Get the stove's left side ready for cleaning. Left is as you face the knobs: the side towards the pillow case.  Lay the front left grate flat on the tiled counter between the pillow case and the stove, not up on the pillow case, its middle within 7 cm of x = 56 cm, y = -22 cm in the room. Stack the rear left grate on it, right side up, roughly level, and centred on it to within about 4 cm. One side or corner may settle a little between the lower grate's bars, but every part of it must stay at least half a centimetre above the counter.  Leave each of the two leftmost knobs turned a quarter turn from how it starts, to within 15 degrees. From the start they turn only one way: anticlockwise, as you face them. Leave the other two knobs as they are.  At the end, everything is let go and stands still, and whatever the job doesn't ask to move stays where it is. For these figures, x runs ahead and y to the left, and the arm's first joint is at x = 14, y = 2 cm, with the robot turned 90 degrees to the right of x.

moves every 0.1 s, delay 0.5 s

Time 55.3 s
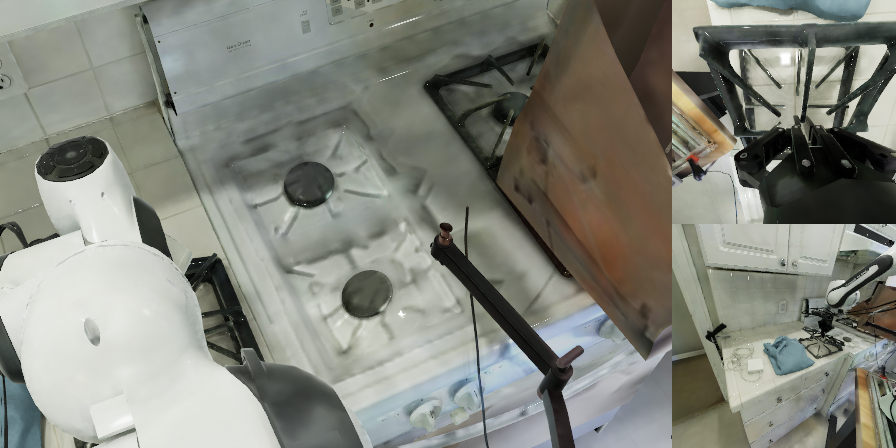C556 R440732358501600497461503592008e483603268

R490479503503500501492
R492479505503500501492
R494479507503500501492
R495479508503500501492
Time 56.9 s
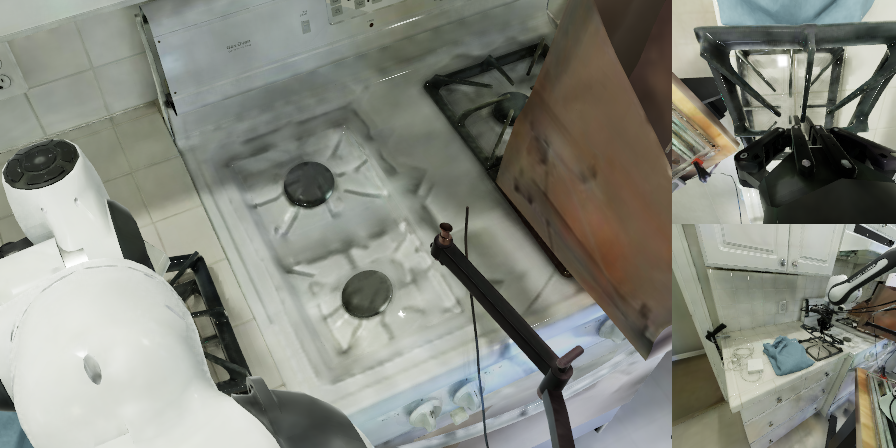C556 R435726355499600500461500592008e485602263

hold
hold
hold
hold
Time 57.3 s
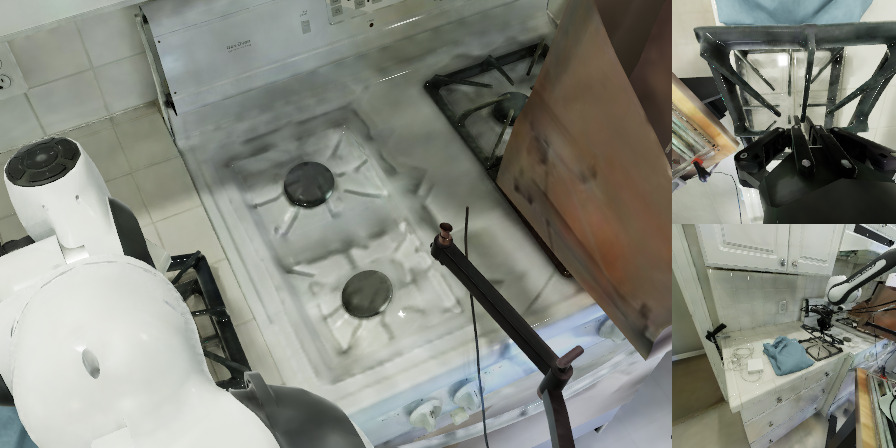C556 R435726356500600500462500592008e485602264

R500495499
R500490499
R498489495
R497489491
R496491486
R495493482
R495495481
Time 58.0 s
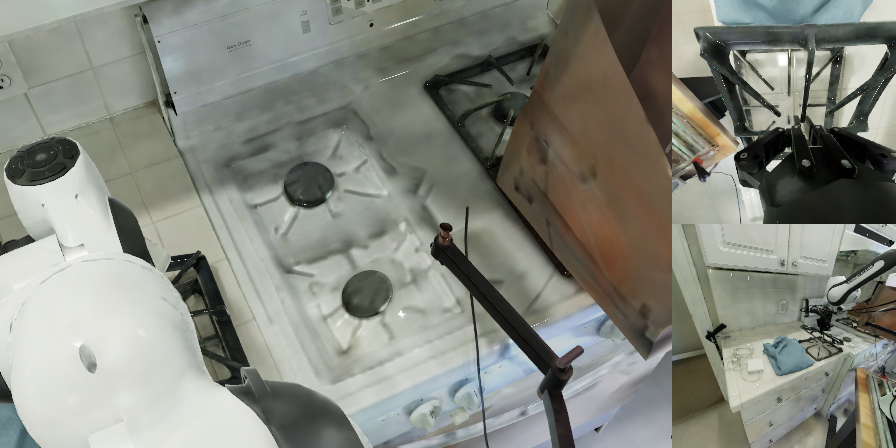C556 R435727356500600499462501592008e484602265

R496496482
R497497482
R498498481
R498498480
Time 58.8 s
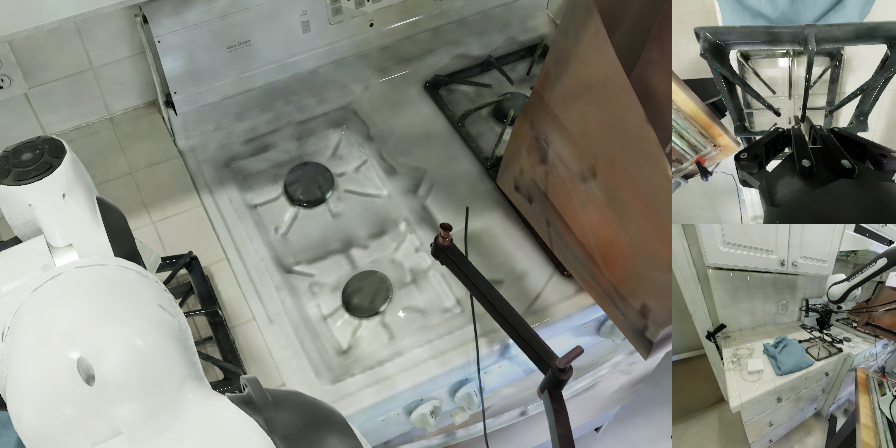C556 R433725354500600499461501592008e485602263

R501497488
R501497489
R500497490
R500498493
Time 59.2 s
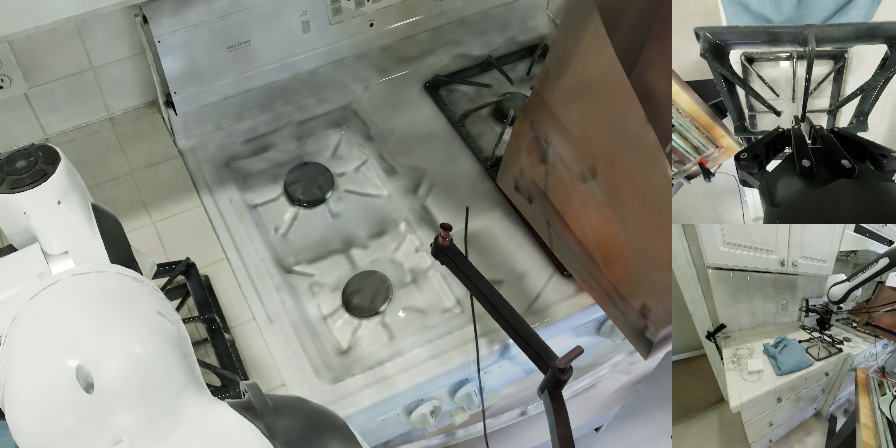C556 R432725352500600499461501592008e485602262

R500499496
R500500500
R499501502
R499501504
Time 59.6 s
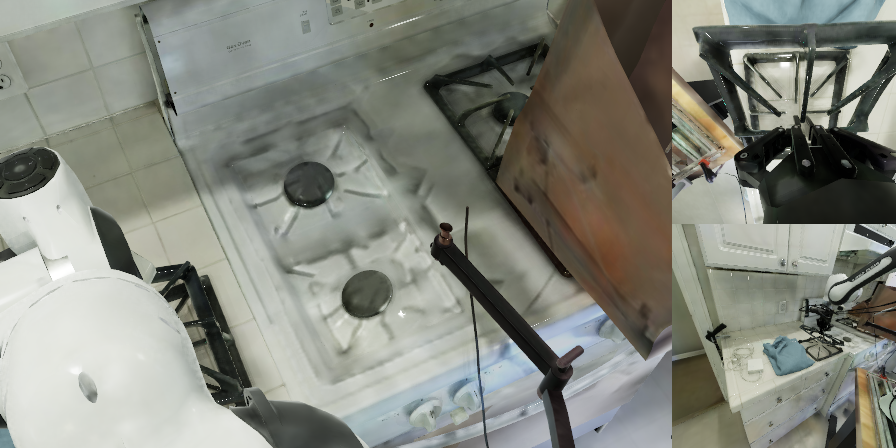C556 R432725350500600499461501592008e486601261

R499501504
R499501504
R499502503
R499502503
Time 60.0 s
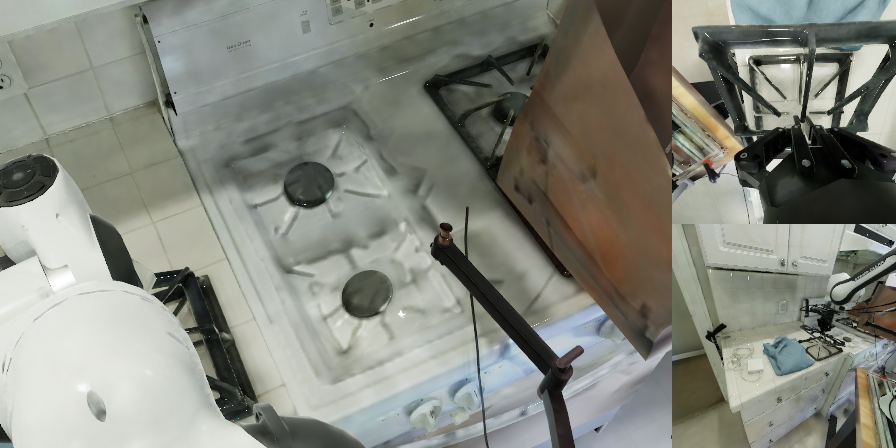C556 R433724348500600499462501592008e487601259

R500502502
R500502502
R500505502
R500508502
R500509502
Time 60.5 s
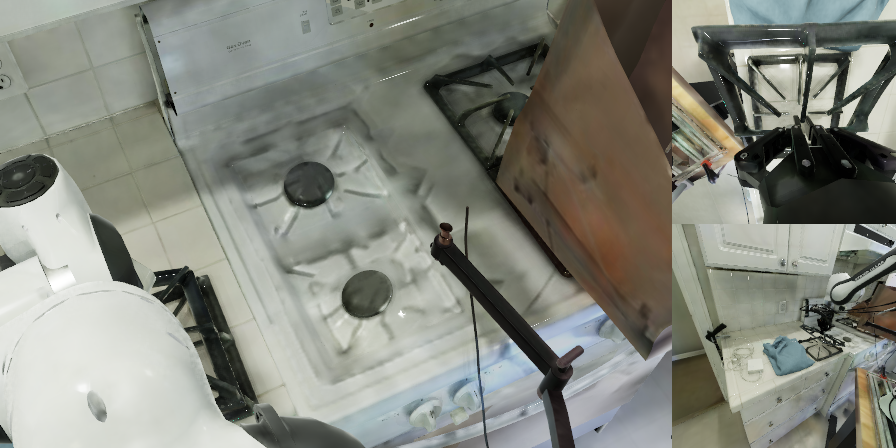C556 R432724348500600500462500592008e487601259

R500510501
R500510501
R500509500
R501510500
R501510499
R501510499
R501510499
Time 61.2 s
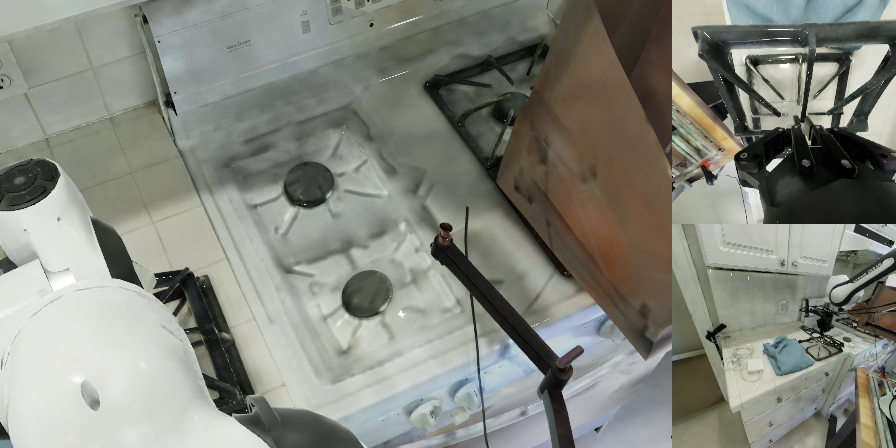C556 R432726349500600500462500592008e486601260

R501511498
R501511497
R502514497
R502515497
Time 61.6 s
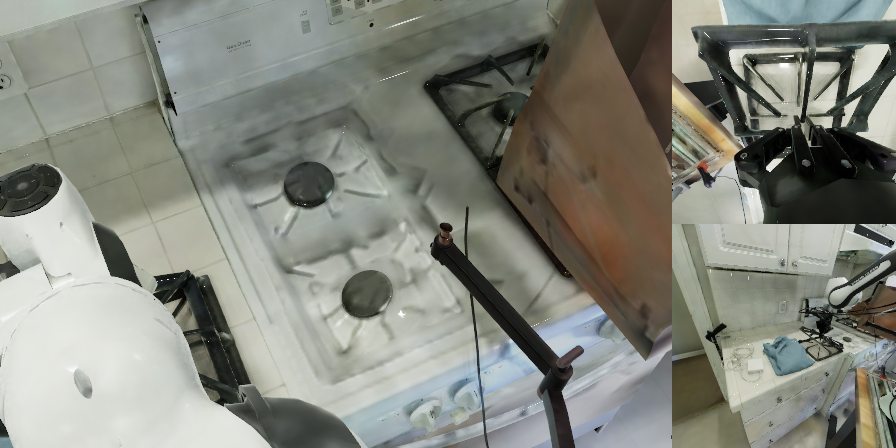C556 R432729349500600500462500592008e485601262

R502515497
R502516496
R502516496
R502516496
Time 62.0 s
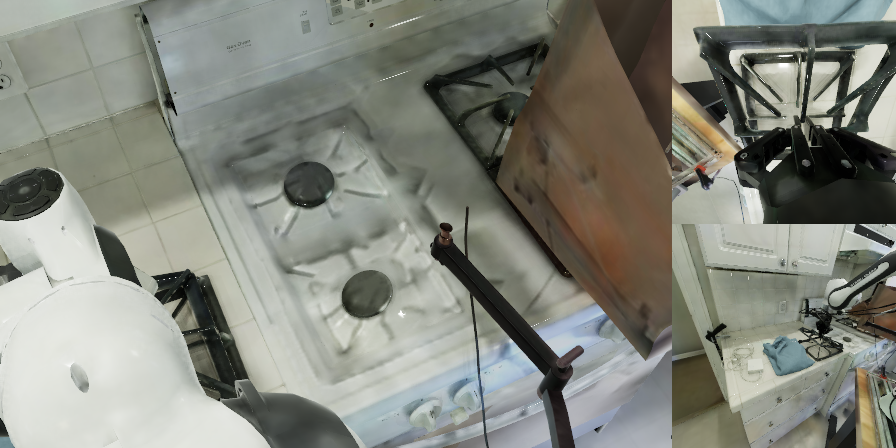C556 R432730350500600501462499592008e484602263

R502516496
R502516496
R502515496
R502515495
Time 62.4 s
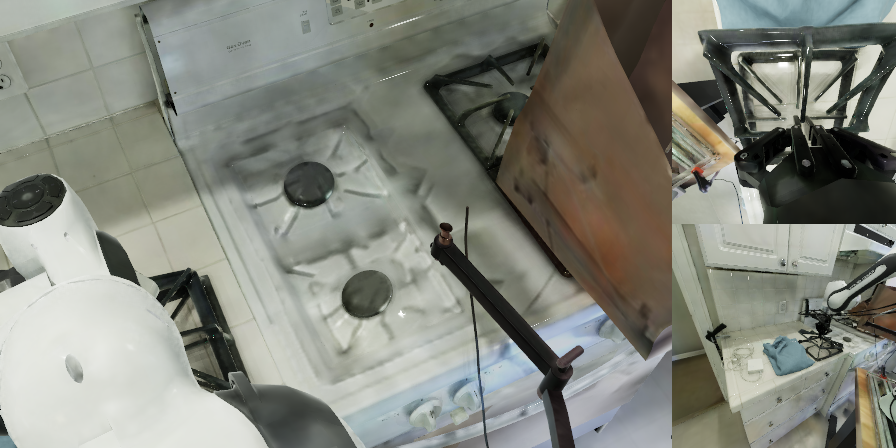C556 R432732350500600501461499592008e483602264

R502515495
R502514495
R502515495
R502515495
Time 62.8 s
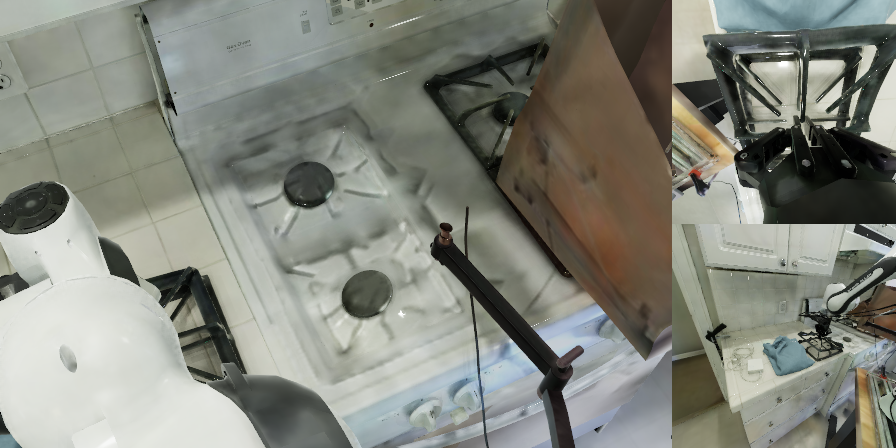C556 R432735350500600501461499592008e482603266

R502515495
R502516495
R502516495
R502516494
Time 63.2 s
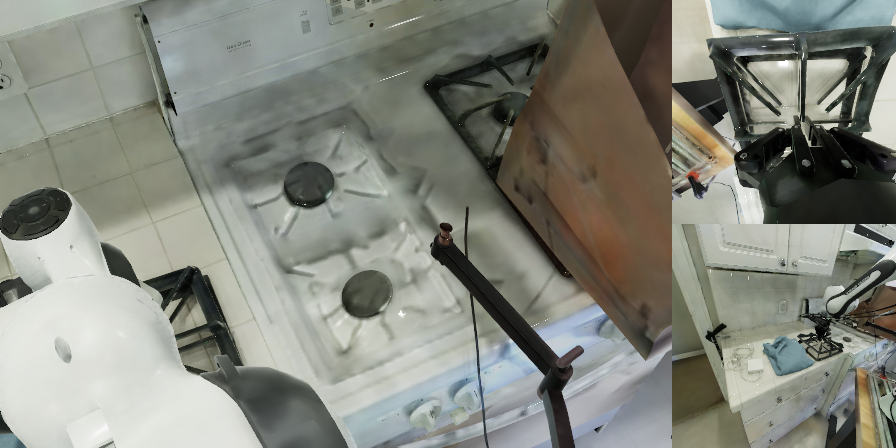C556 R432738350500600501461499592008e481603267

R502516494
R502517493
R502516493
R502518493
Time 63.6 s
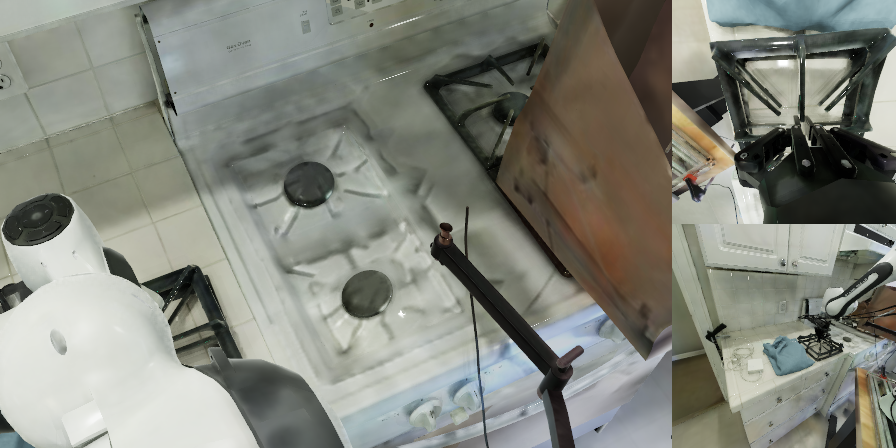C556 R432740350501600501461499592008e480604268

R502521493
R502523493
R503523492
R503523492
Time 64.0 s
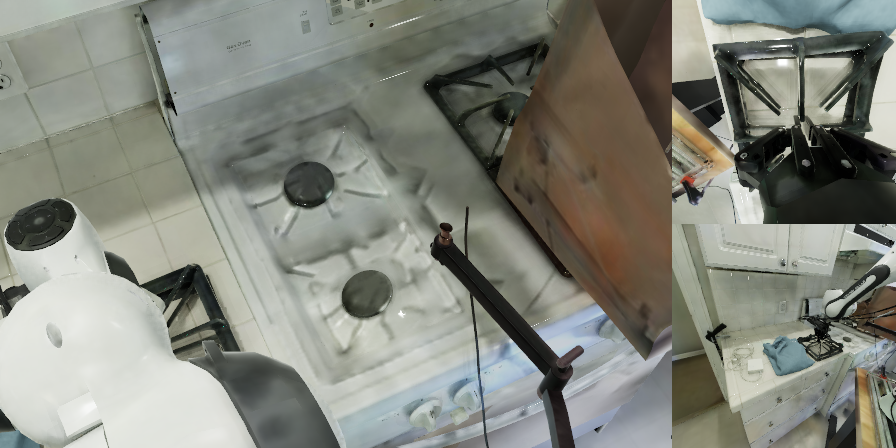C556 R432742351500600502461499592008e479604270

R500500500500500500492
hold
hold
hold
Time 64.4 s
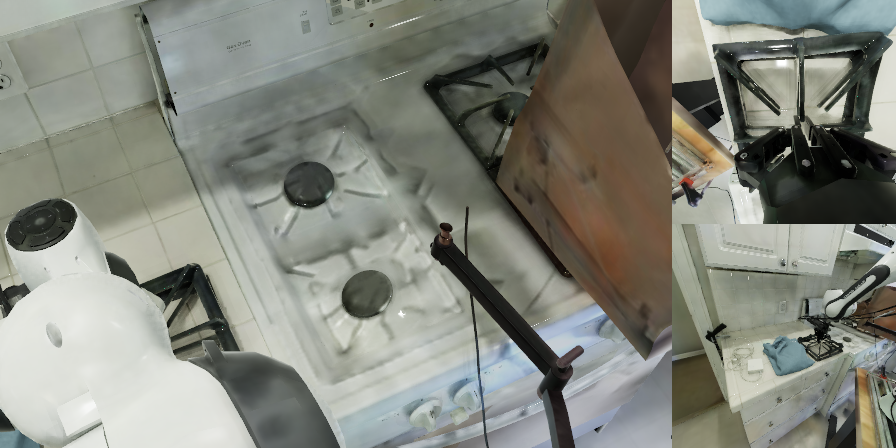C556 R432742351500600502462498592008e479604270

R500500500500500500520
R500500500500500500520
R500500499500500500520
R503504496499500499512
R505508493
R505509493
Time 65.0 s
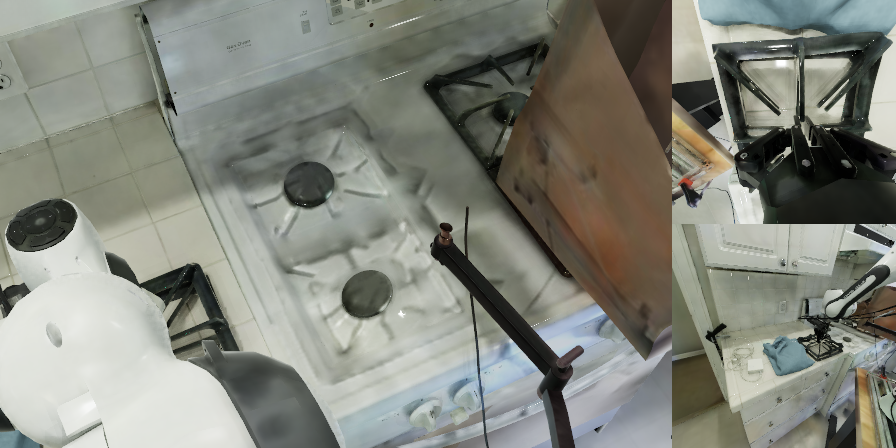C556 R431742351500600503462498592008e479604270

R505509493
R504508495
R502506497
R501503499
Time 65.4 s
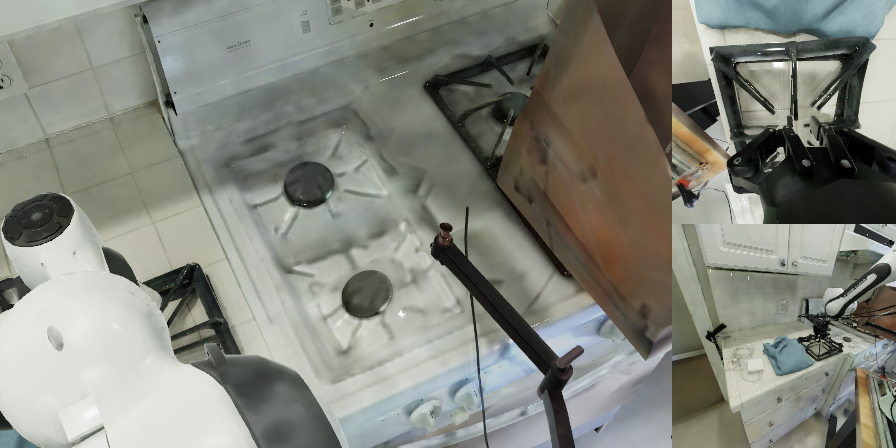C556 R430740353498600504462495592029e480604269

hold
hold
R499487501
R499476501
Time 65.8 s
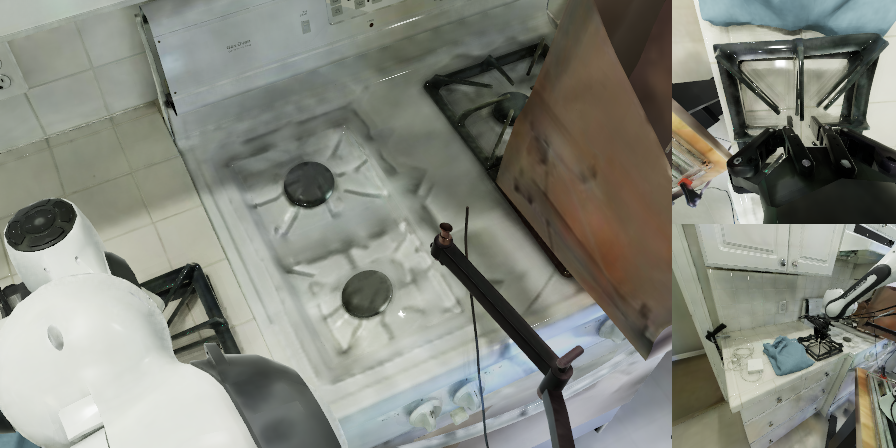C556 R431741351500600503462497592029e479604269

R505468499500500500471
R511462497500500501471
R525468493501499500474
R537476488502499499483
R539485486502498499492
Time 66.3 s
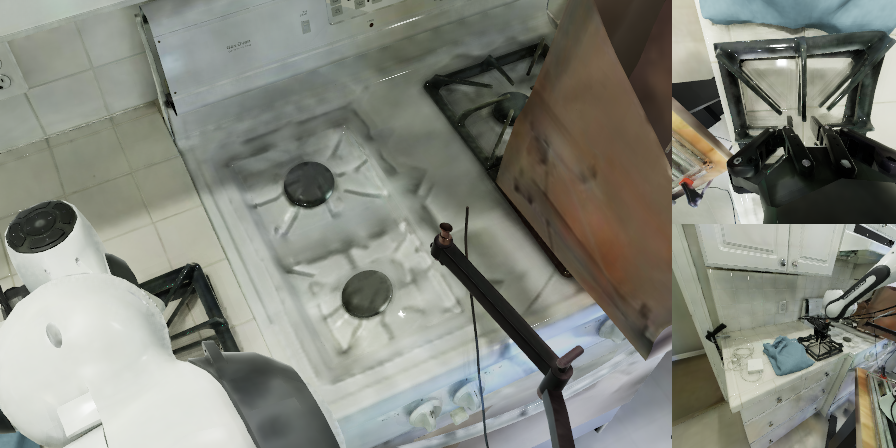C556 R432742351500600502462498592029e480604269

R543491482502498499500
R545494480502497499500
R548495480503497499500
R536494484502497500500
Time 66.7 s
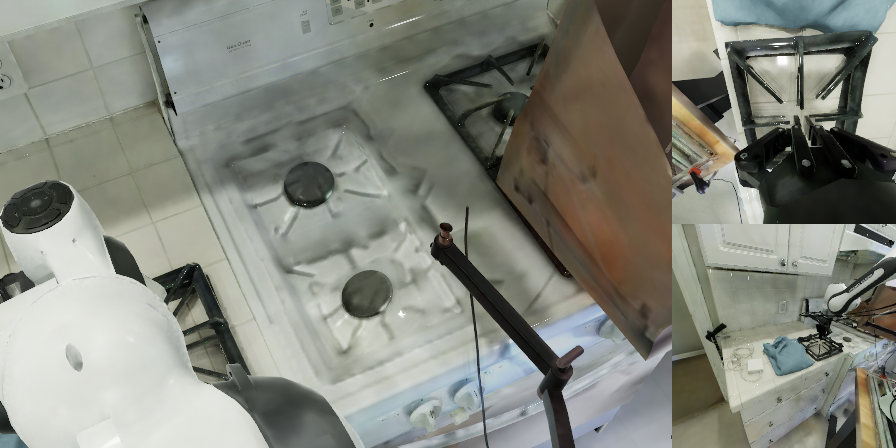C556 R435734351501600502462498593004e484602265

R536494484503496501500
R538495485503496501500
R542496484504495501500
R534496487504496501500
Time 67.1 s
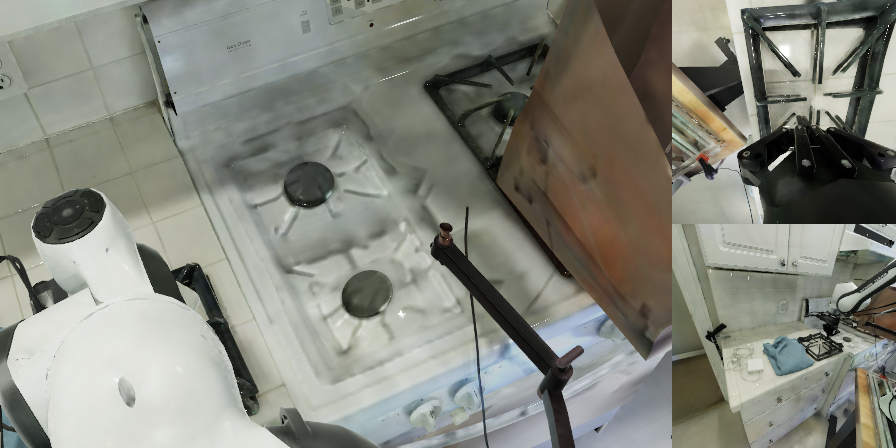C556 R447733348505600503462499593000e490601259

R530496488504496502500
R524496489503496502500
R522496491503496501500
R520496493503496501500
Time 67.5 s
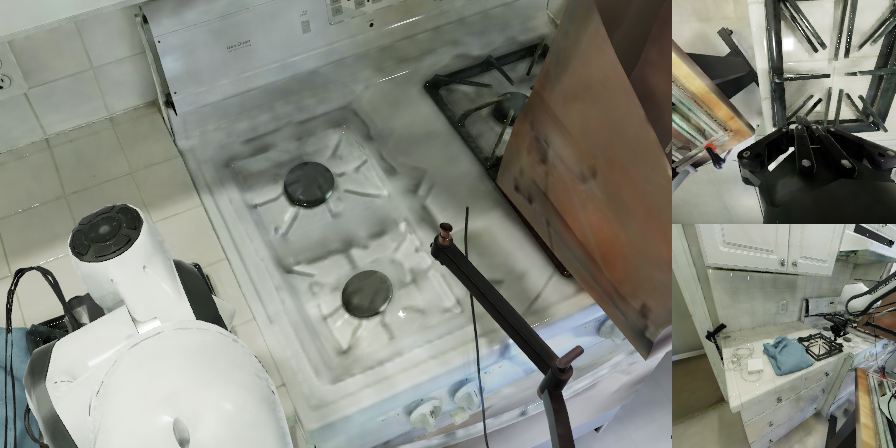C556 R459732344507600504462499592000e495600252

R517497494503496501500
R514497495503496502500
R513497496503496502500
R512497497503496502500
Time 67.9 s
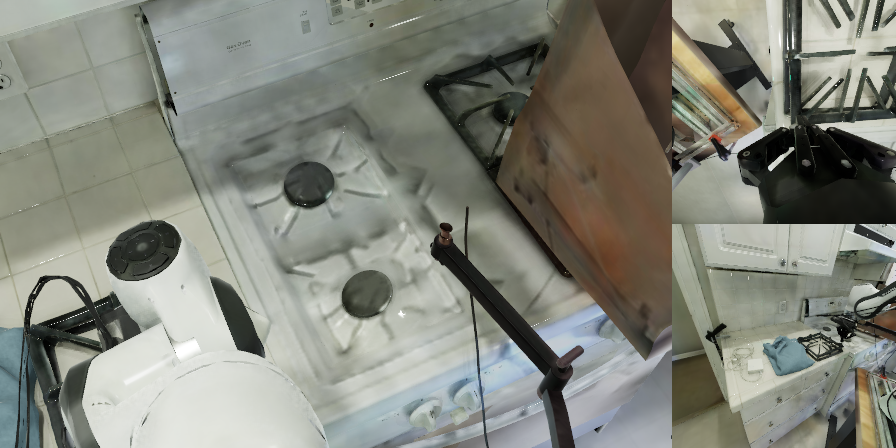C556 R468732341508600505461498592000e499600247

R511497497503496502500
R511497497503496502500
R508497498503497502500
R505497499503497502500
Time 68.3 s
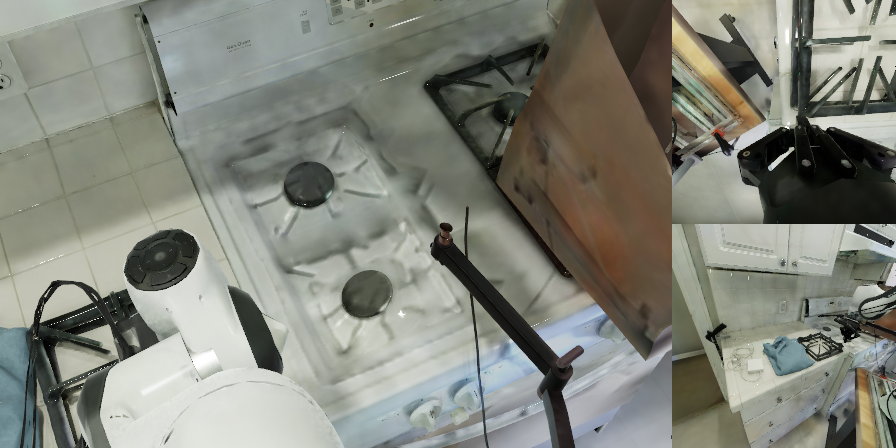C556 R473732339509599506460498592000e501601243

R503497499503497502500
R502498500502497502500
R502498500502497502500
R502498500502497501500
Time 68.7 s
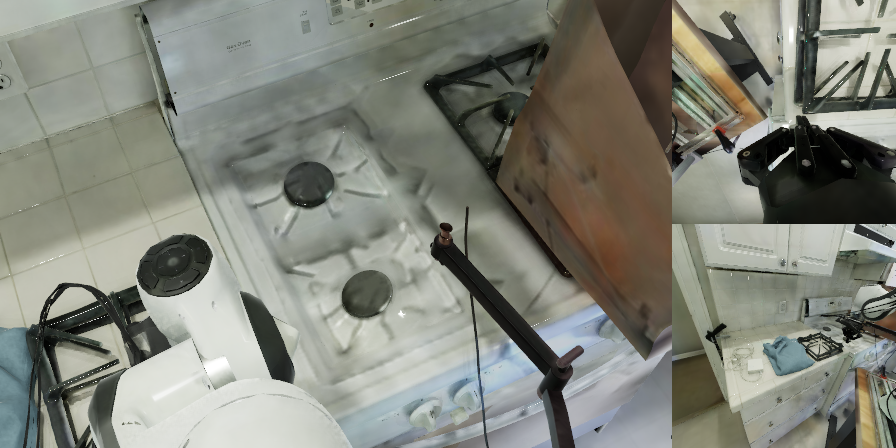C556 R476732338509599506460498592000e502601241

hold
hold
hold
hold
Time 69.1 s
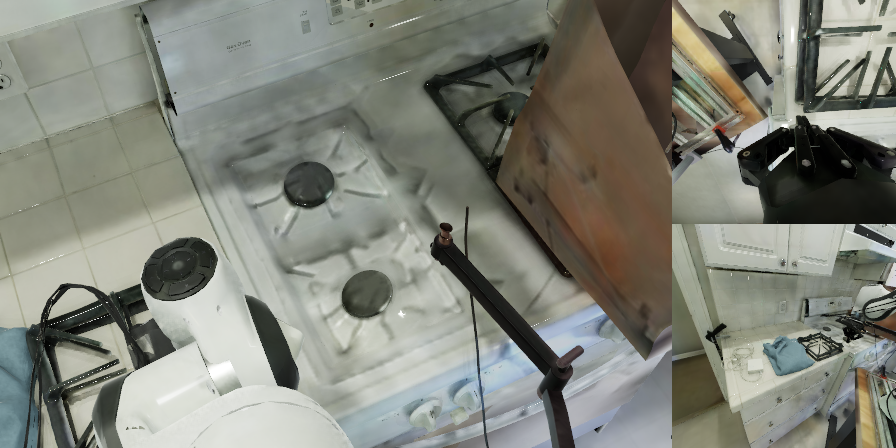C556 R476732338508599507459497591000e502601240

hold
hold
hold
hold
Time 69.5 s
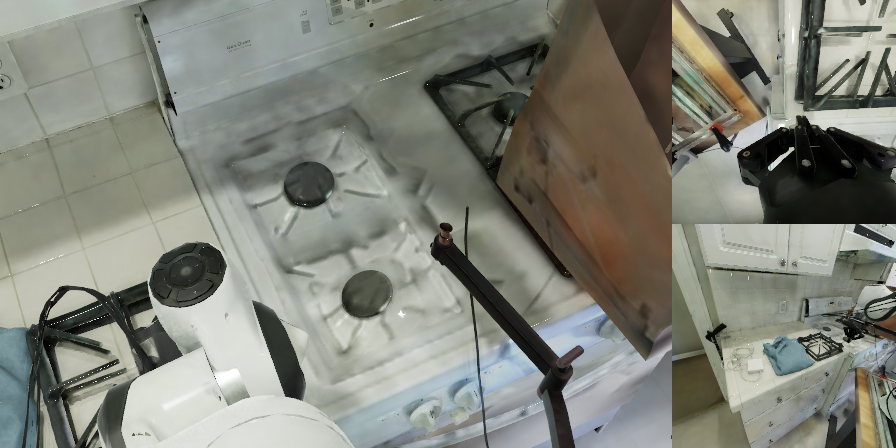C556 R477732338507599509457495590000e503601238

R502502502e498499503
R507506506501500501500e495499507
R516511512502499502500e491498513
R526518518504498503500e486497521
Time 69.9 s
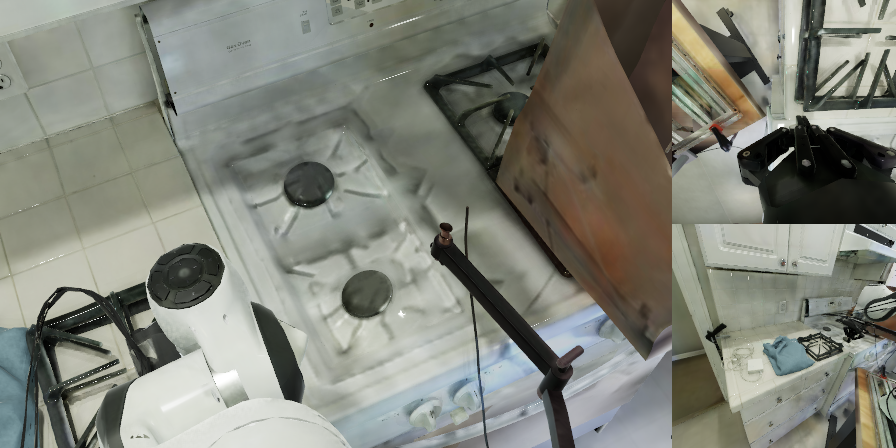C556 R477731338507599509457495590000e503601238

R538525522506498503500e483496530
R549530524507498503500e483496539
R559533522508498501500e485498546
R568533519509498499500e489500552
R575532514510498497500e495502555
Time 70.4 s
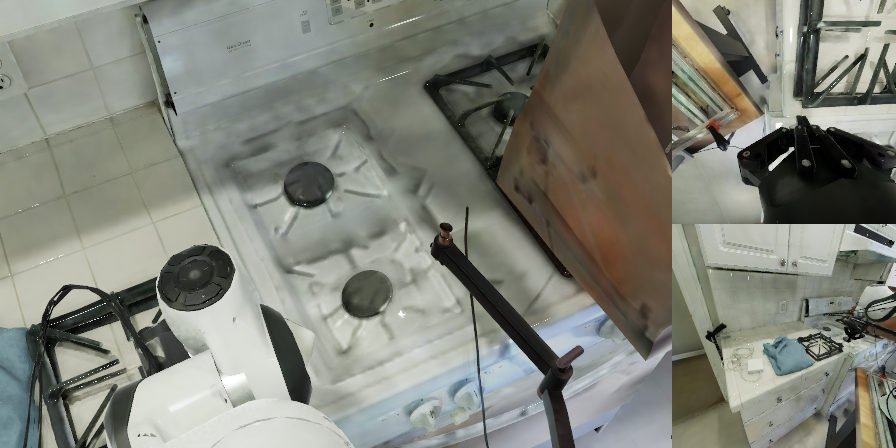C556 R479732340506599512456492590000e502601239

R580530507511499495500e501505556
R581528500510499492500e507507554
R579525492509500491500e512509551
R573521487508500490500e516510546
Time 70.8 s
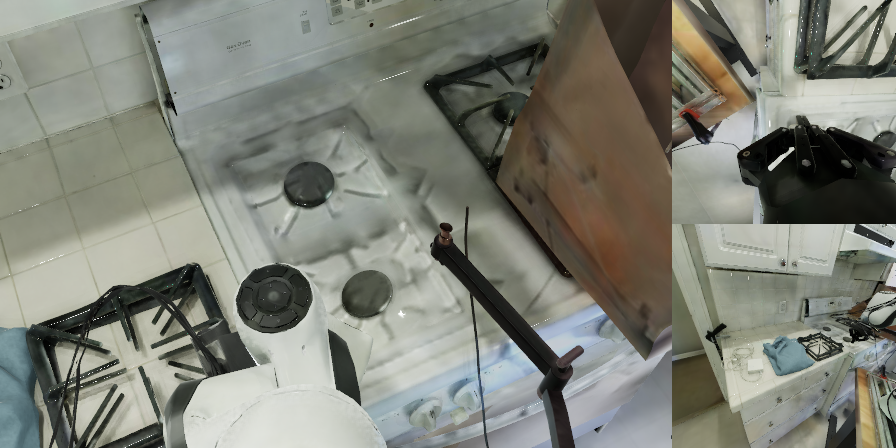C556 R494738346503598521455482587000e498600246

R562518485506500490500e517510539
R548514485504500491500e516510532
R533511489502500494500e512508523
R519508494501500496500e508505516
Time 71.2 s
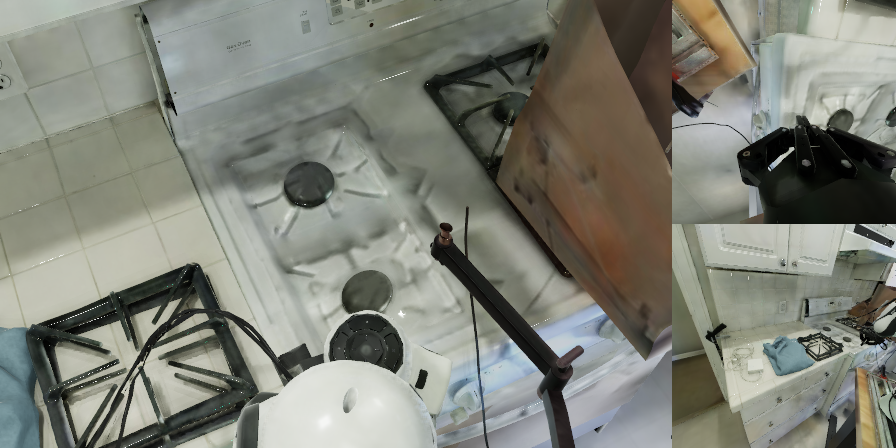C556 R518745348508594534453474584000e498601259

R510505498
R505504500
R503503500
R503503500
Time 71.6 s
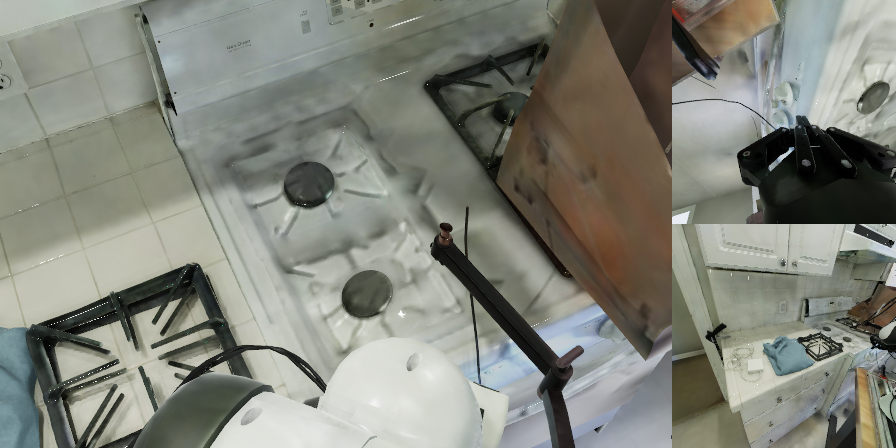C556 R536749344516590540451472582000e502603268

R503503500
R502503500
R501502501
R501501501
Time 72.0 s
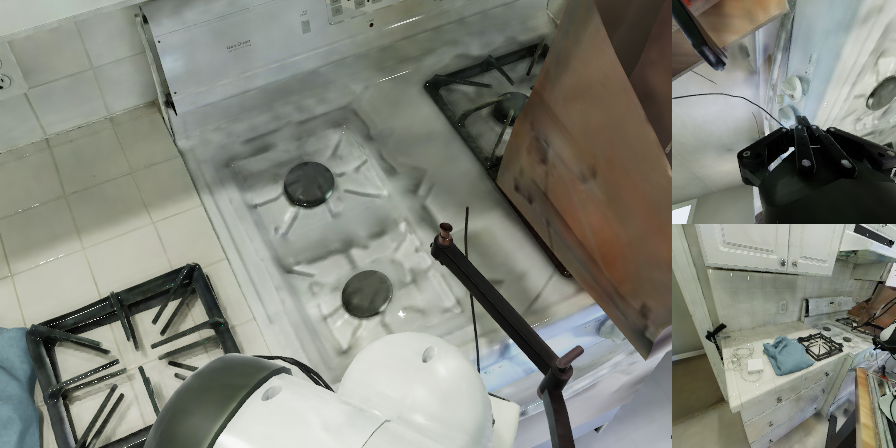C556 R540750343518589541450472582000e504604270

R501500502
R501500502
R501500502
R501500502
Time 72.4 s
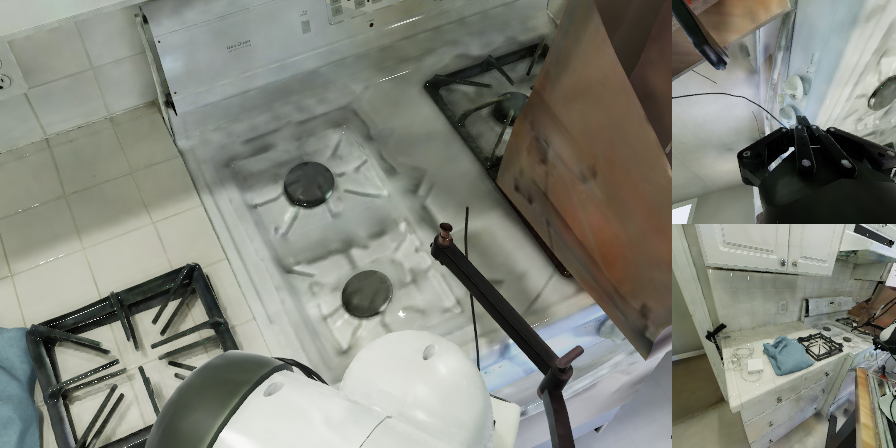C556 R540750342519589541450473582000e504604271

R500500502
hold
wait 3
R501509501
R502518503
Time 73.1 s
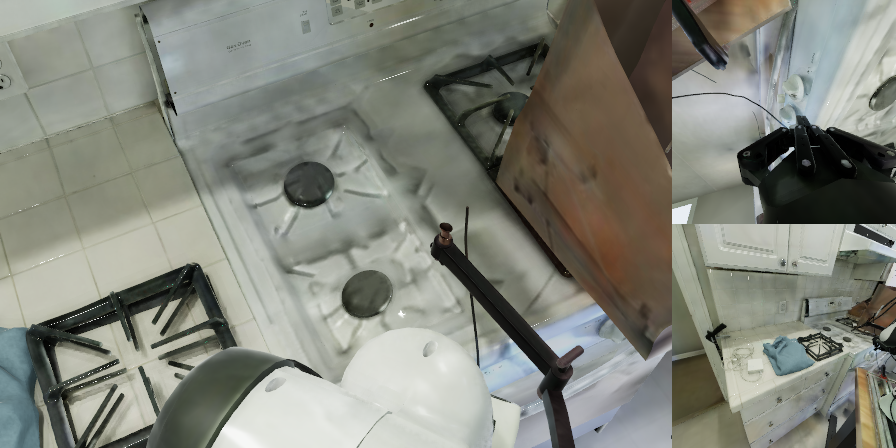C556 R540751343519589541450473582000e504604272

R504525503
R505530504
R505529504
R505526505
R505522505
R504518505
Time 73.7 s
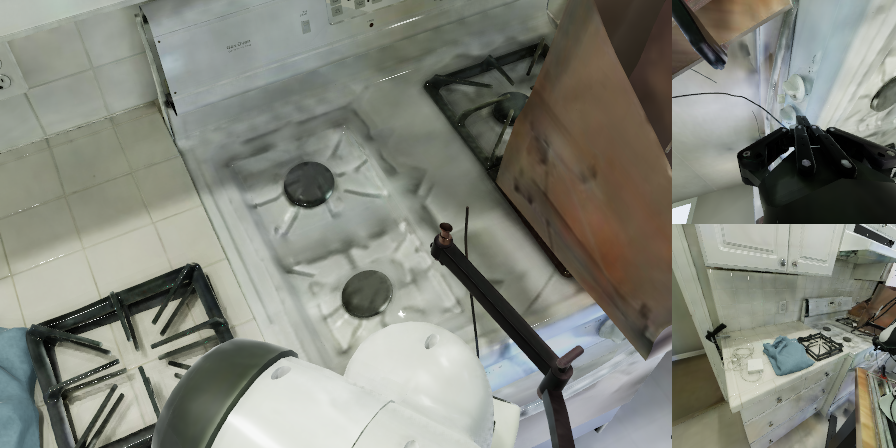C556 R541752343519589541449473582000e505606275

R500513503
R497509501501502502500
R493505500501502502500
R490502498501502502500
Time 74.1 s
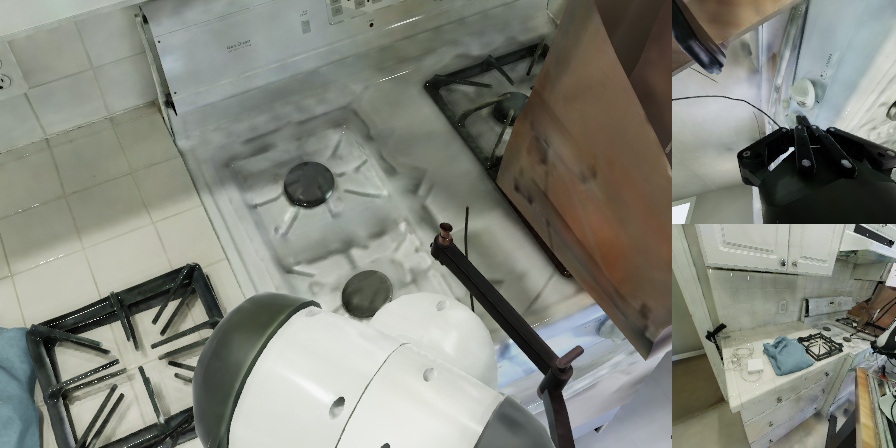C556 R542760343520589540448475582000e508611285

R488499498501502502500
R487498496501502502500
R485498494501502502500
R484498492501503502500
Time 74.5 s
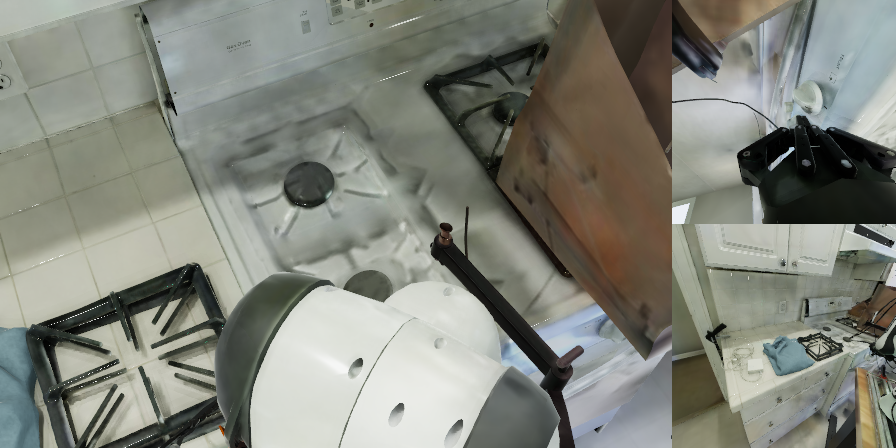C556 R543764343520590540448475582000e510614290

R483499490501503502500
R482500489501502502500
R484500490
R485502490
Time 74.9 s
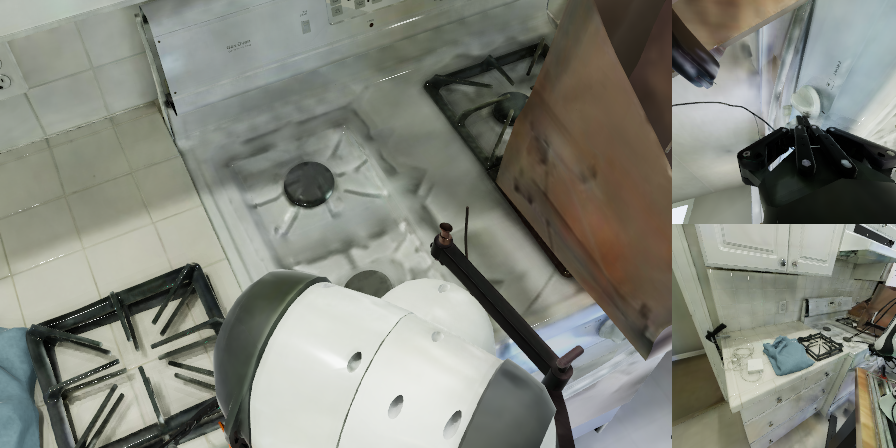C556 R541765344519590540448475582000e510615291

R485503490
R486503490500502502500
R485505489499502502500
R485506488499502502500
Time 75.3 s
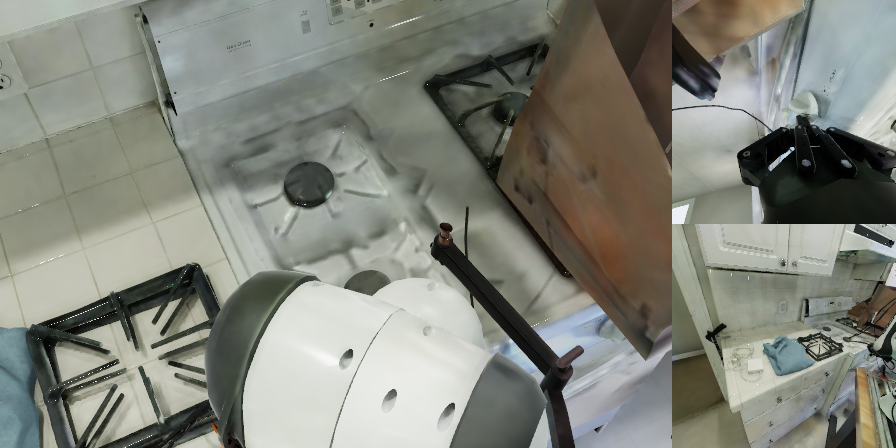C556 R539765343519589541448474581000e508615292

R486506489499502502500
R488505490499502502500
R490505491499502503500
R491504492499502503500
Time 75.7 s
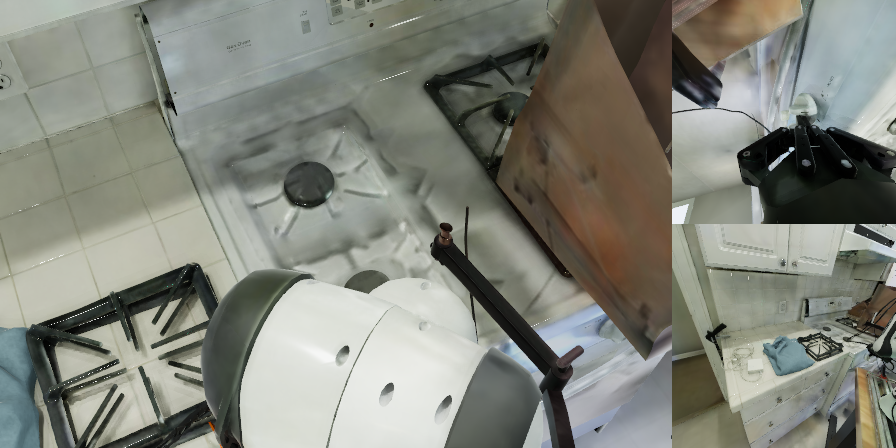C556 R537765342520589542448473581000e508615293

R492503493499502502500
R493503493499502502500
R493502493
R495501494
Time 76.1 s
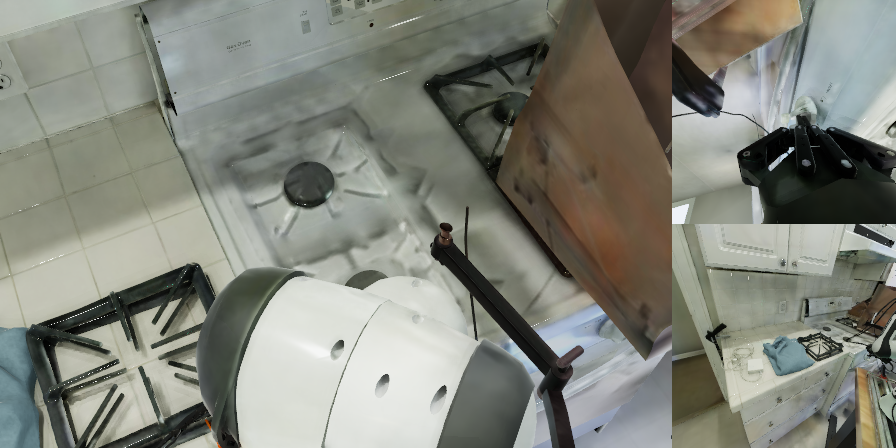C556 R535765341520589542448474581000e507616294

R497500497
hold
R502498502
R503498503
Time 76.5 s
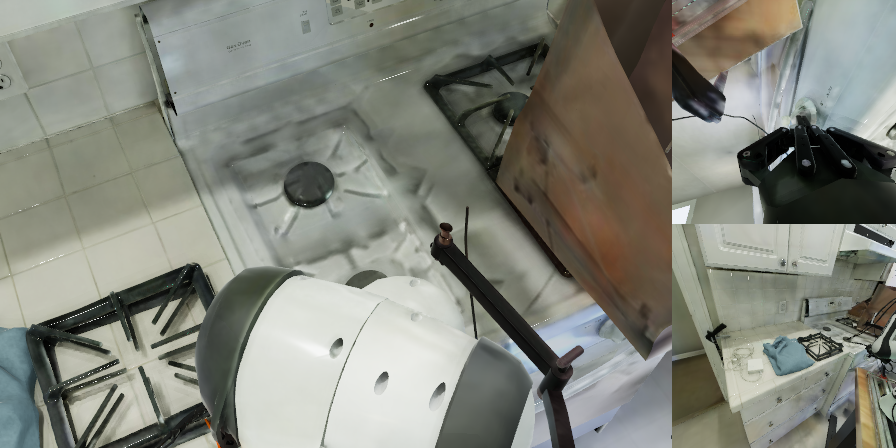C556 R534766340519589541449473582000e507616294

R503498503
R503498503
R503498503
R503498503
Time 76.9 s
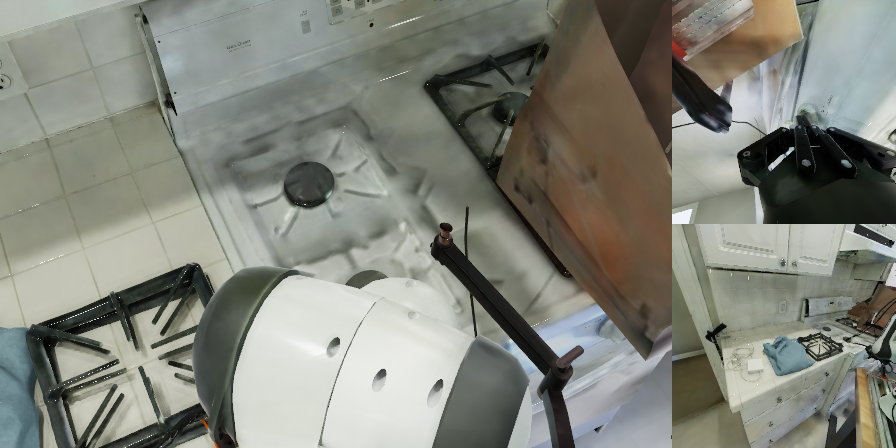C556 R533767339518590540450474583000e506616294

R502498503
R502498503
R502498503
R502498502
hold
R500500498
R500500498
R499500498
R499500498
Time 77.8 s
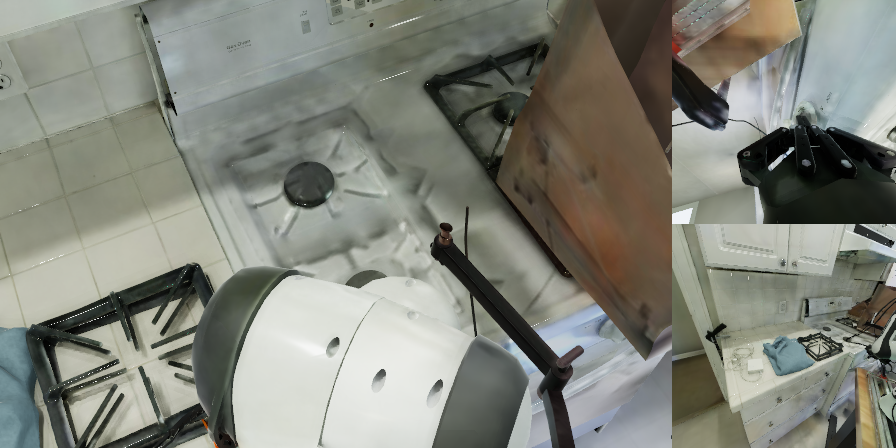C556 R533766340519589540450473583000e506616294

R500492497
R500484496
R505476499
R509471501
R519472506500499499500
R527476510500499497500
R534486513500499494500
R536494515500499493500
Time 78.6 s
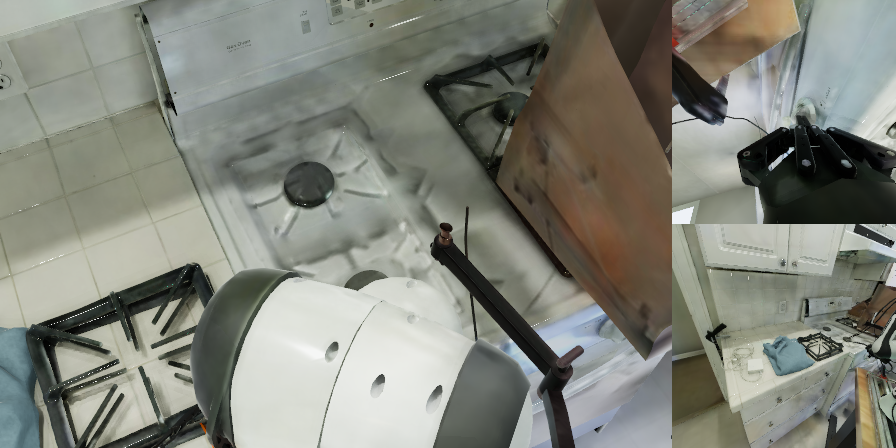C556 R534765340520589541451473583000e506615292

R534501515500499492500
R524505511499499494500
R521508510498499495500
R519509510499499495500
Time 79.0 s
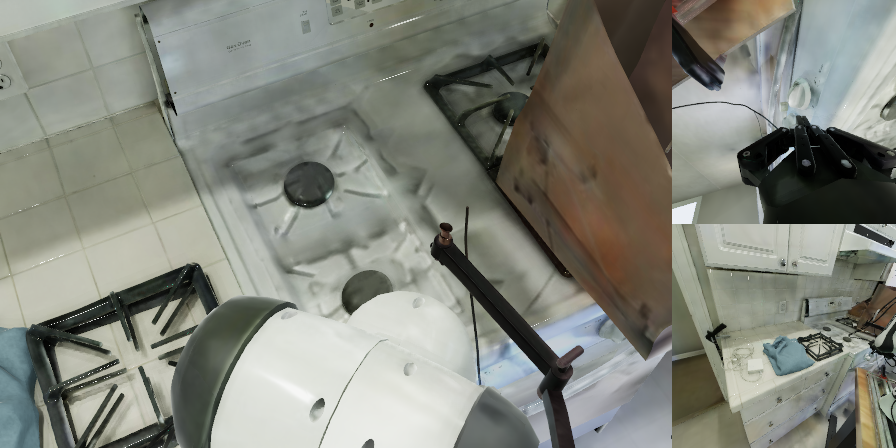C556 R540757343522588541451473583000e505610284

R519508510499499495500
R517508509499499495500
R516507509499499495500
R514507508500499495500
